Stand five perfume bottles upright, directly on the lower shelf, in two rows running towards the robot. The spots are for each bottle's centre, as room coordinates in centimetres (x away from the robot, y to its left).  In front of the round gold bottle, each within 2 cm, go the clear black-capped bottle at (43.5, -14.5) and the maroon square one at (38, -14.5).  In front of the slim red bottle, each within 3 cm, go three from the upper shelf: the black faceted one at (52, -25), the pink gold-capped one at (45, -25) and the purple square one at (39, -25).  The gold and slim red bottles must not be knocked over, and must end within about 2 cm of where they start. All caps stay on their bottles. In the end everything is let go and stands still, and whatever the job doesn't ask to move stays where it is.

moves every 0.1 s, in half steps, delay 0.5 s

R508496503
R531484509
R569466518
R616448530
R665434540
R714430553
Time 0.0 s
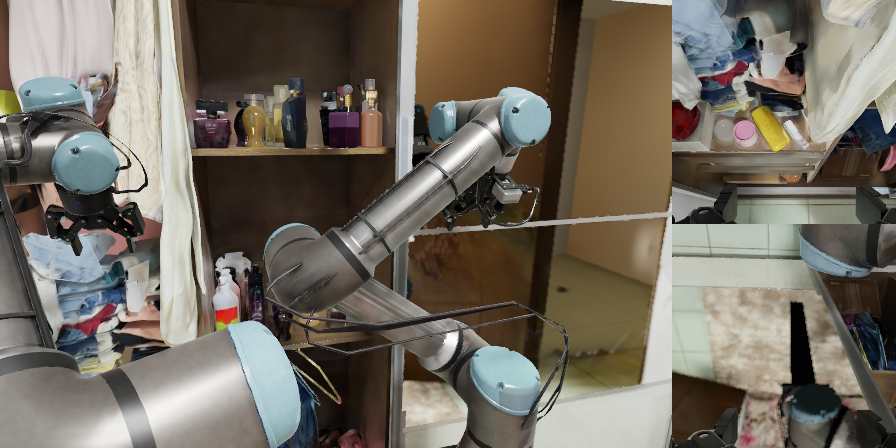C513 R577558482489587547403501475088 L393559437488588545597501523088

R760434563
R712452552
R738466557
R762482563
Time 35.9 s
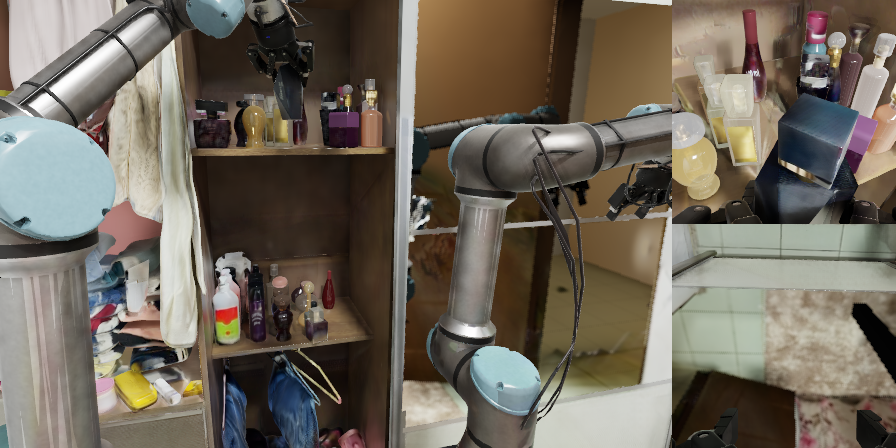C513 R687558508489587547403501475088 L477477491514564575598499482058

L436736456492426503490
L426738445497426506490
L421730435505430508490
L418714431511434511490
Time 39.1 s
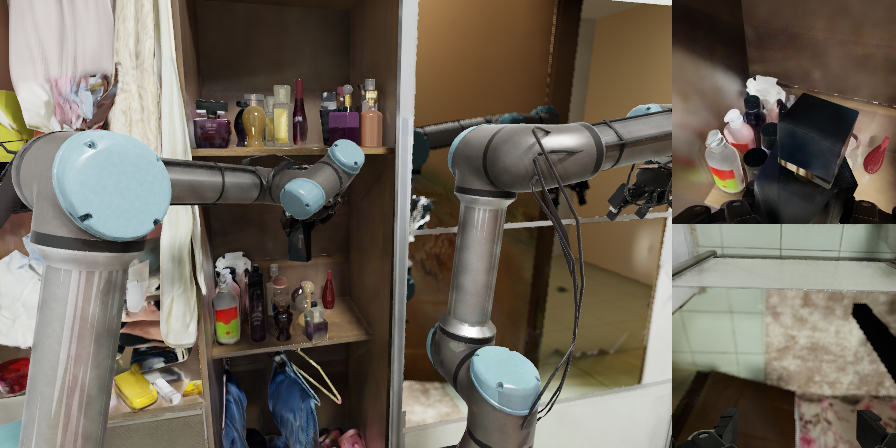C513 R687558508489587547403501475088 L478568514461567564585500552058

L558688686502518500490
L545658650502514500490
L541682658502516500490
L533694651504516502490
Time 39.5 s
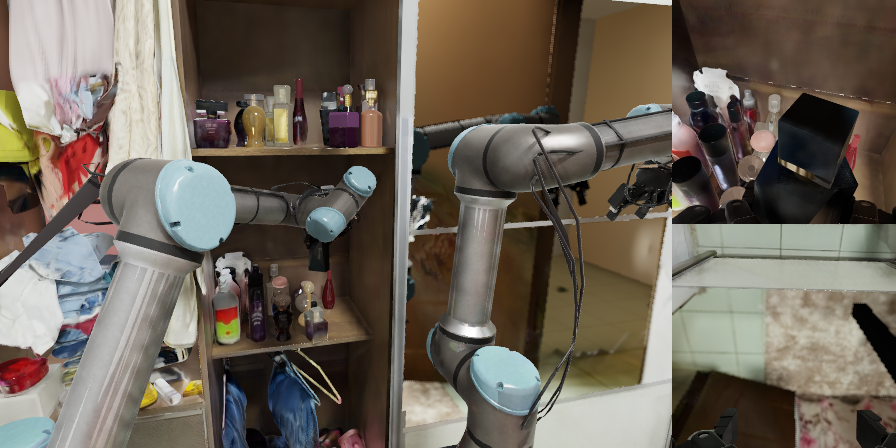C513 R687558508489587547403501475088 L489584538465567566588500547058

L525706649504516502490
L518702636504516502490
L510678611504514502490
L505636581502510502490
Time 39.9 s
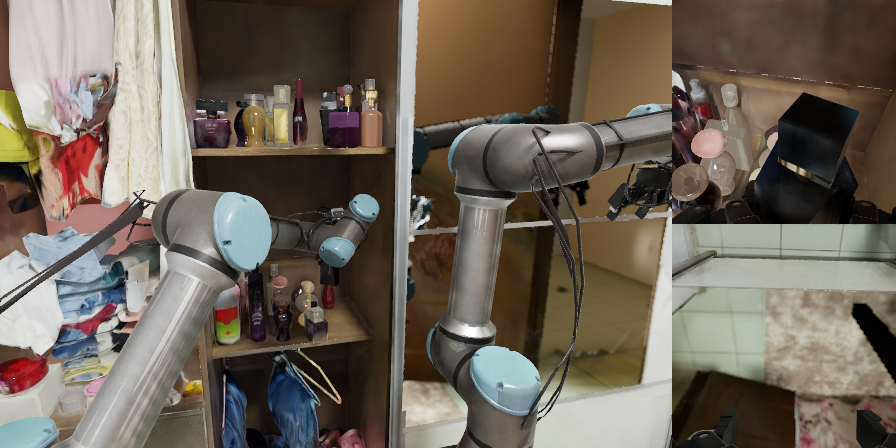C513 R687558508489587547403501475088 L496603558469566568591500541058

L502590550502508502490
L499554530
L499528516
L499514508
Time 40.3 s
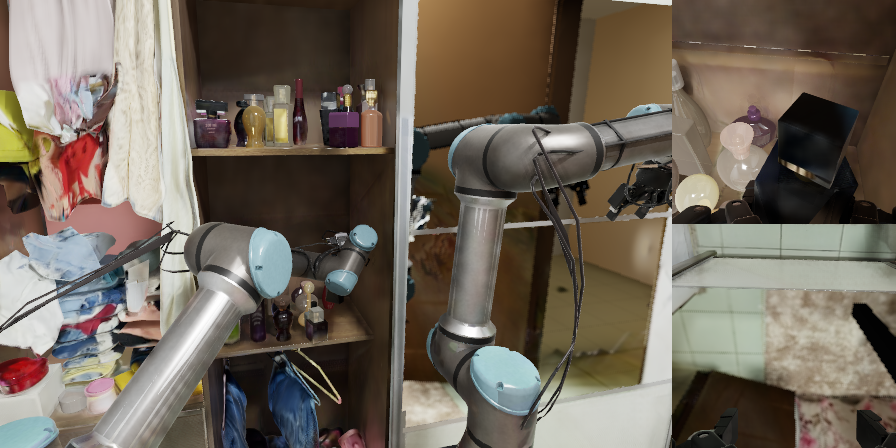C513 R687558508489587547403501475088 L499626575473565571594500535058

L499508506
L500506504
L500504504
hold
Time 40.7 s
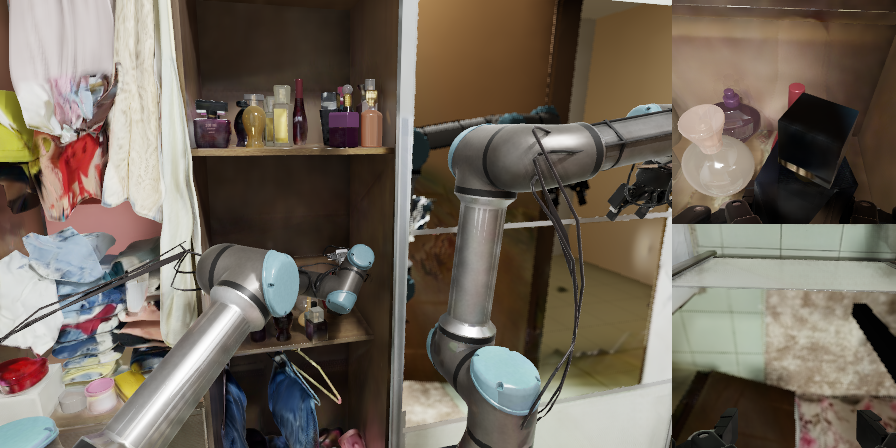C513 R687558508489587547403501475088 L500639583475564572595500532058

hold
hold
hold
hold
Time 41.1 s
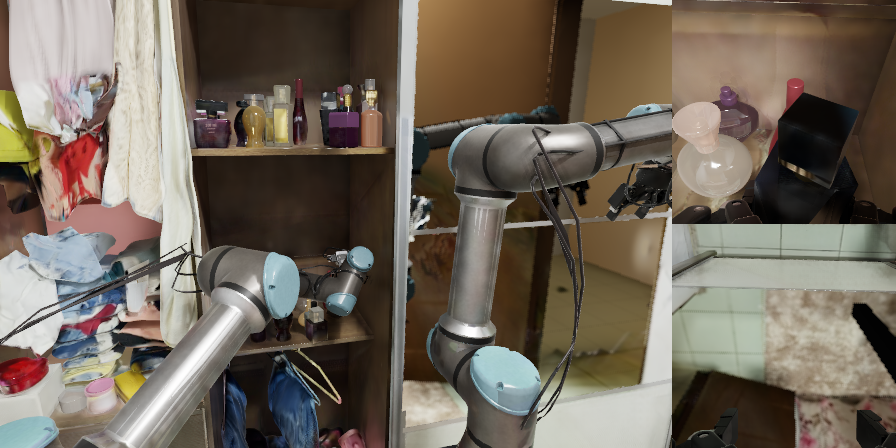C513 R687558508489587547403501475088 L500640583476564573595500531058

L500500498
L500502498
L500502498500500500514
L500502498500500500513
L500502498500500500513
L500500500500500500513
L503486492502502500511
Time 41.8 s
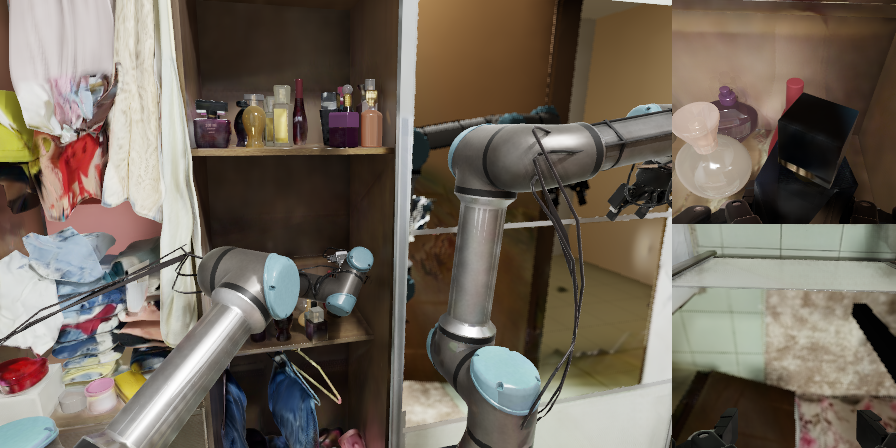C513 R687558508489587547403501475088 L500641584476564573595500531058

L505472484
L511444469504508500500
L516418455506510501500
L517398441508514503500
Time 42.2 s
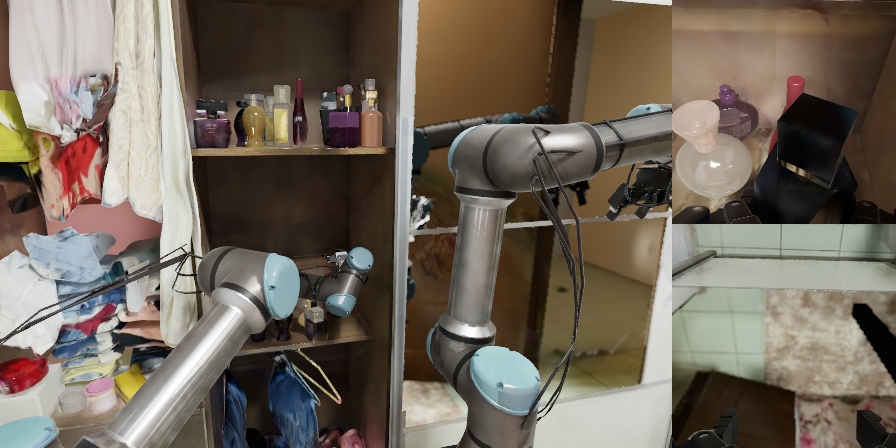C513 R687558508489587547403501475088 L500641584476564573595500531066

L518382431510516503500
L515370417514518503500
L510362407516518503500
L505356394518518504500
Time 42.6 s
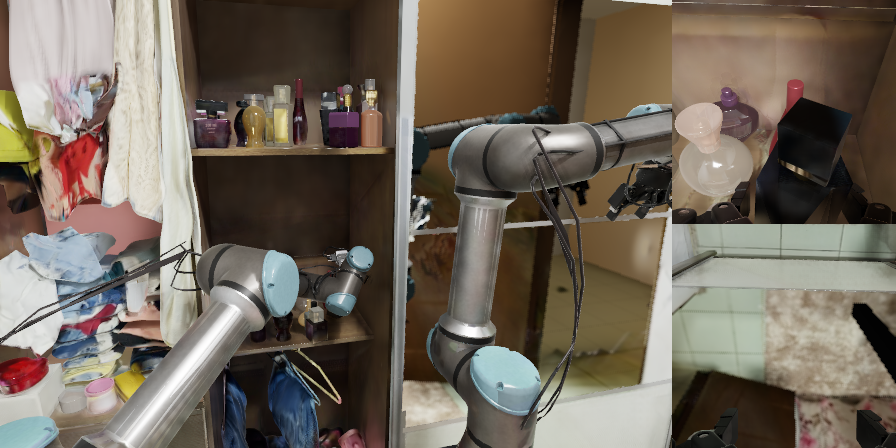C513 R687558508489587547403501475088 L500638582477564573595500530071

L502354388520518504500
L500388412514512503505
L498386409516512503505
L498382405516514503505
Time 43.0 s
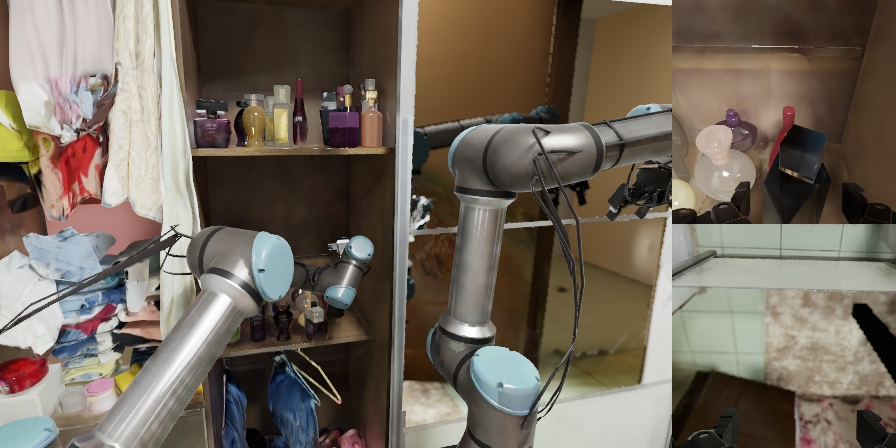C513 R687558508489587547403501475088 L502625574480560577597500524071

L497370395518514502507
L498360387520516502500
L498390411516512501500
L496388409516514501500
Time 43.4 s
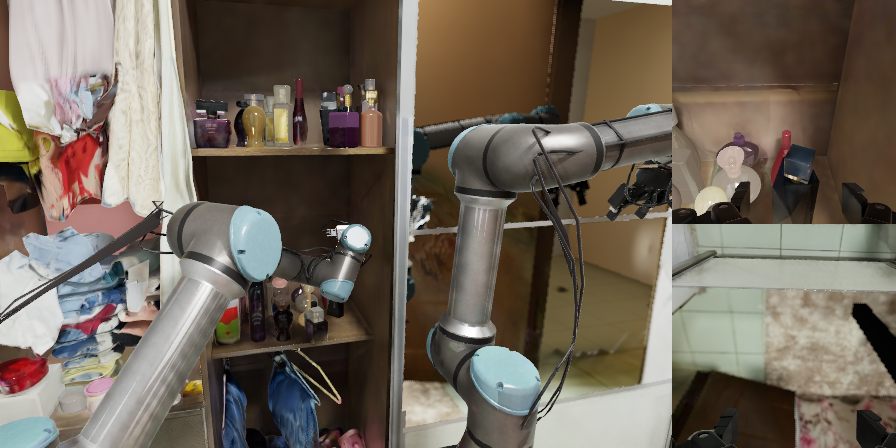C513 R687558508489587547403501475088 L503609562485554583598500518071

L496384405516514501500
L497370395518516502500
L498360387520516502500
L498390411516512501500
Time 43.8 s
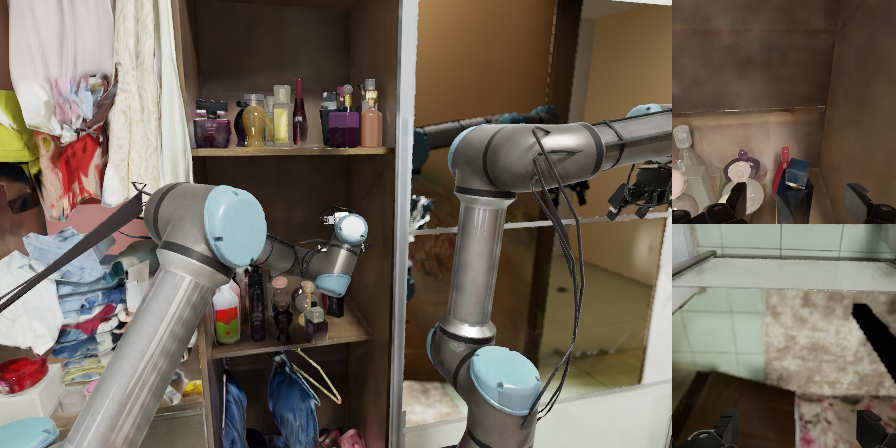C513 R687558508489587547403501475088 L502594550490548587599500512077

L498388407516512501500
L496384405516514501500
L497372395518516500506
L496360387518516500506
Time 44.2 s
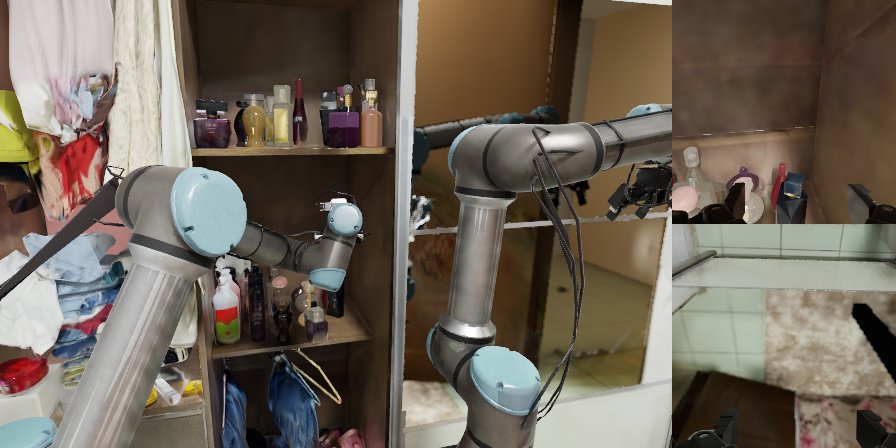C513 R687558508489587547403501475088 L502580539494542590600500506078

L498390411514514499507
L498386409514514499507
L496382407514516499500
L494366401516520499500
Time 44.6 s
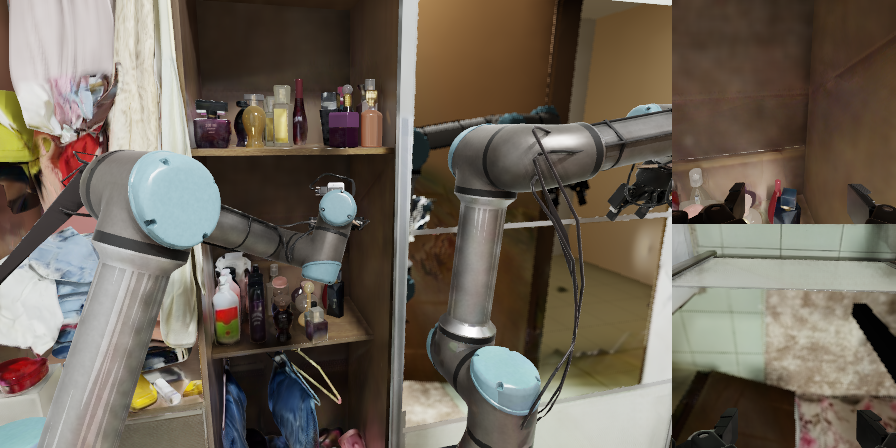C513 R687558508489587547403501475088 L502566527499536593600500501078

L493354397516524499500
L493384419512520499500
L490378425508526499500
L488370431506532499500
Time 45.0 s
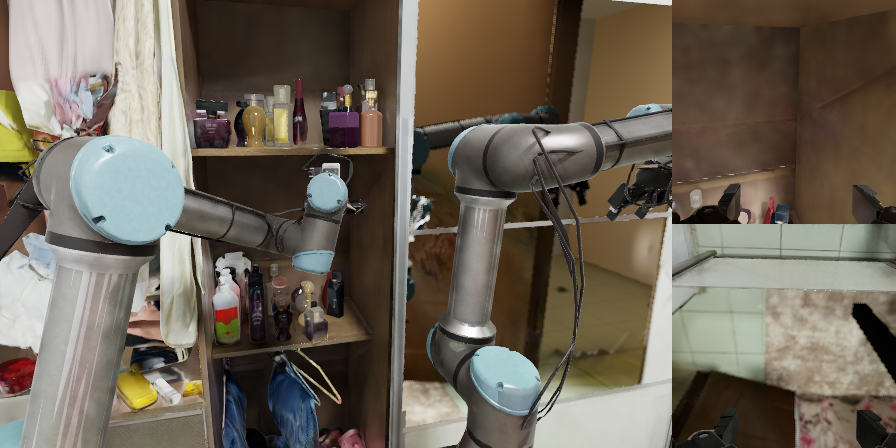C513 R687558508489587547403501475088 L501551515505529595600500495084

L483358444502540500500
L478350456498546500500
L478356480496546502500
L480362500496542502500
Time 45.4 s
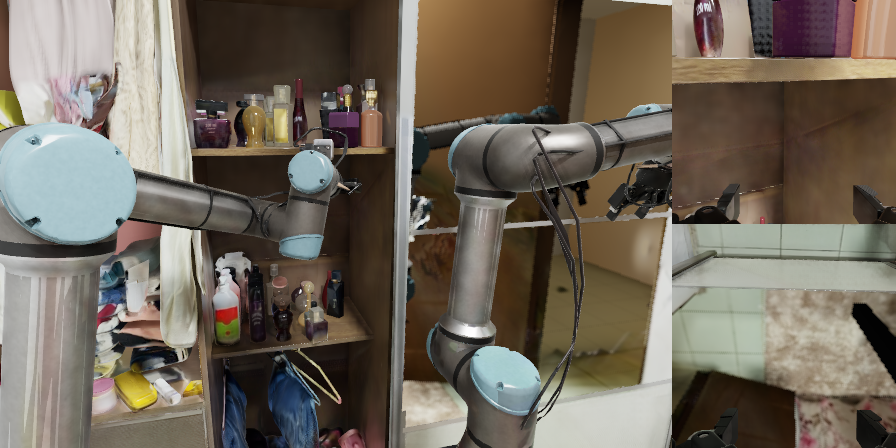C513 R687558508489587547403501475088 L500535504514523596599500486085

L486386519498532502500
L493406532498522502500
L497430534500514502500
L499450532500508500500
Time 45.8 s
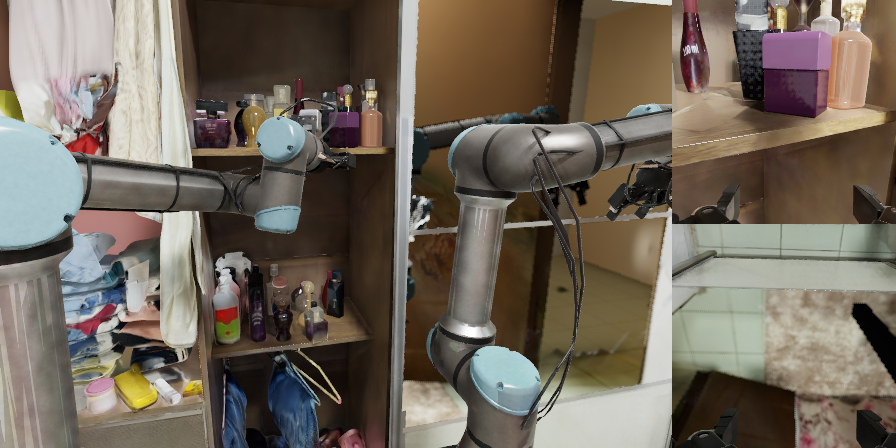C513 R687558508489587547403501475088 L499520497528522593596500471085

L500470526
L500484518
L501492510
L501496506
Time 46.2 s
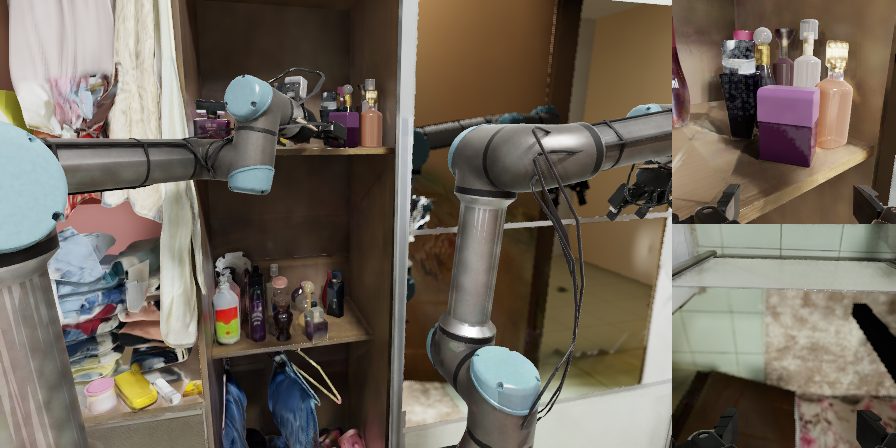C513 R687558508489587547403501475088 L497505498541524588591500457085

L502498504
hold
hold
hold
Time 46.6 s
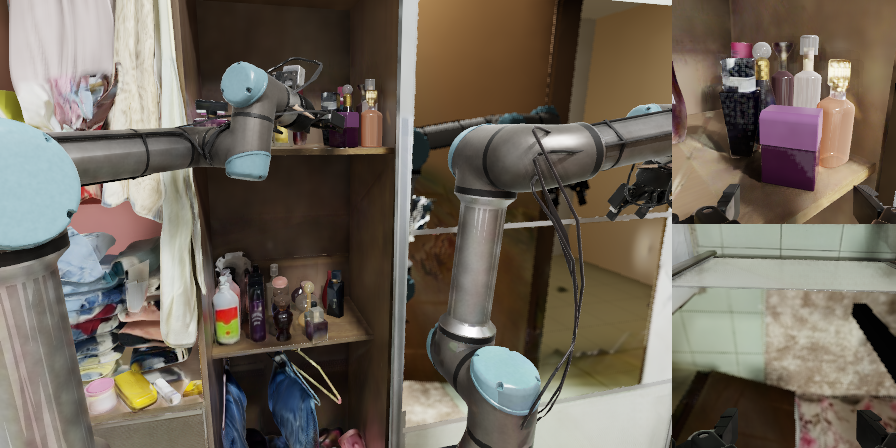C513 R687558508489587547403501475088 L497501501543524587589500455085

hold
hold
L505504508
L510506519
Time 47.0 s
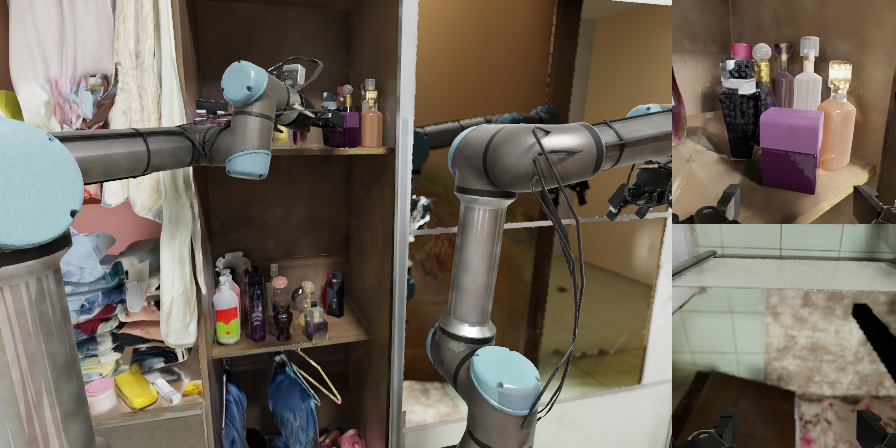C513 R687558508489587547403501475088 L497500502544524587589500455085

L512508523
L516508529
L519508534
L521510538
L521510540
L522510542
L521510540
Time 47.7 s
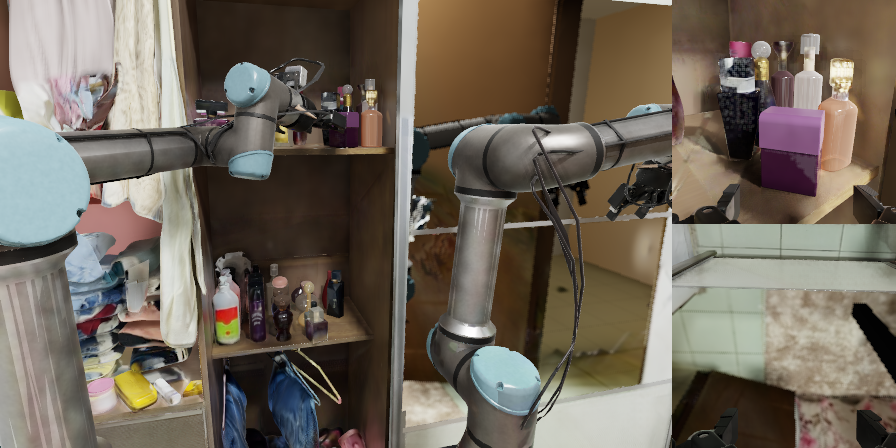C513 R687558508489587547403501475088 L498501504544524587589500455085

L521510540
L521510540
L519510536
L519510538
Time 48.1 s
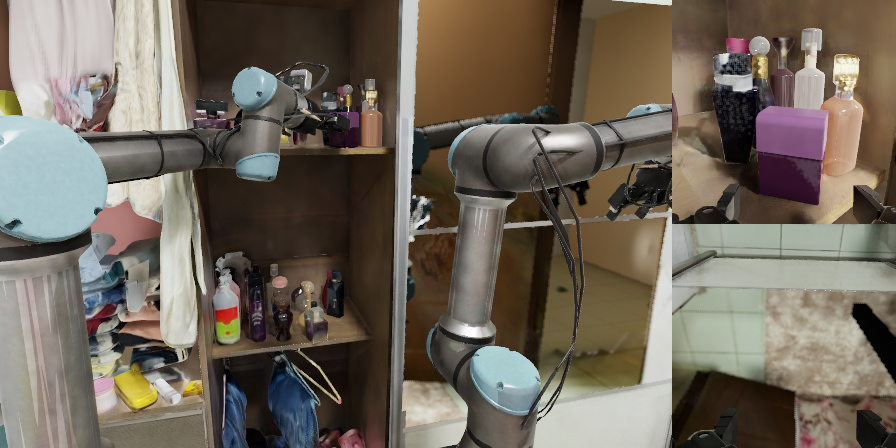C513 R687558508489587547403501475088 L500502508544524587589500455085

L519510538
L515508531
L517508534
L517508536
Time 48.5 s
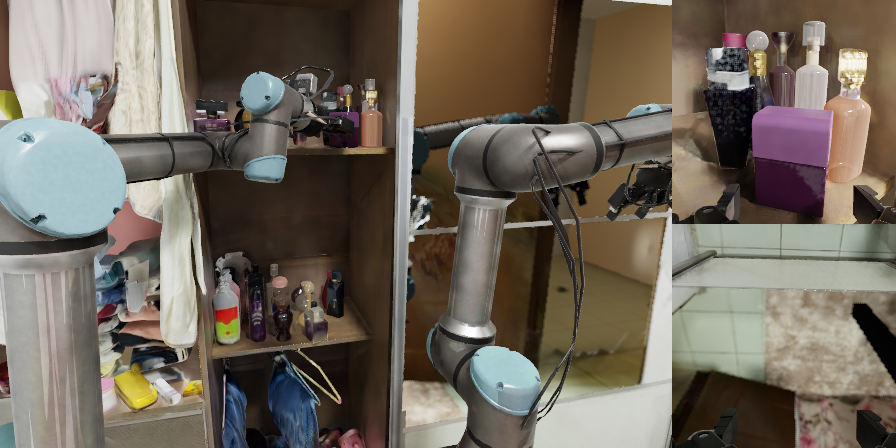C513 R687558508489587547403501475088 L503503513544524587589500455085

L516508529
L515508531
L517508534
L516508529
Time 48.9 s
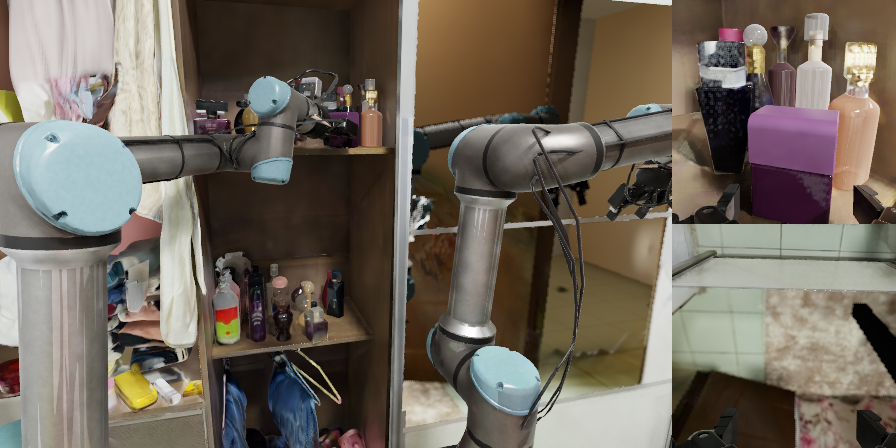C513 R687558508489587547403501475088 L505505518544524587589500455085

L514506525
L509504517
L505502510
L503502506500500500460
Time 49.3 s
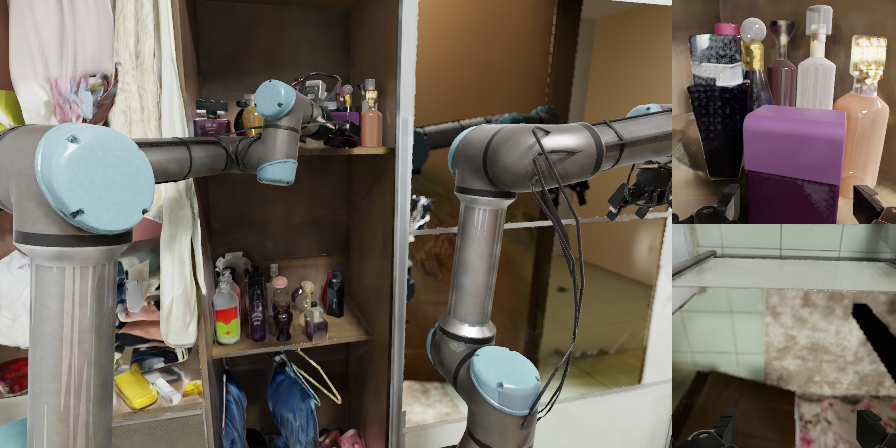C513 R687558508489587547403501475088 L507506521544524587589500455085

L502500504500500500460
L502500502500500500460
hold
L500500502500500500460
